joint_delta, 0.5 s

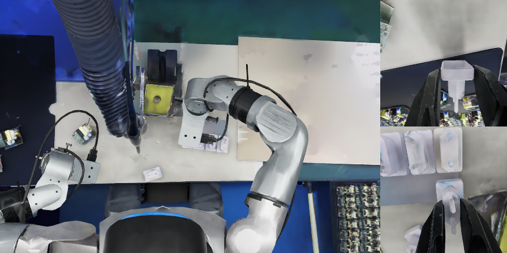R joints -87 -38 103 16 0 -28 58, 245 -73 39, -17 2 -99, 21 98 -1, 13. L joints -21 85 -63 -51 48 57 -80, 144 254 40, 7 33 -94, -97 26 2, 27. Camera 142 -4 857, 10 -8 -99, -1 -100 8

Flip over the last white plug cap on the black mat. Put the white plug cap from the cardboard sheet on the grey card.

R507495497500500496490499 L501458472520551514482498
